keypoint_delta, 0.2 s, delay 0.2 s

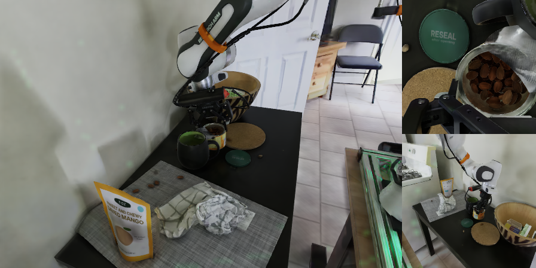R 27 461 712, 20 97 -14, -96 22 19, 87. Camera 531, -2 55 84, 100 4 0

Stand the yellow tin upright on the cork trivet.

R565484516471507532545491488
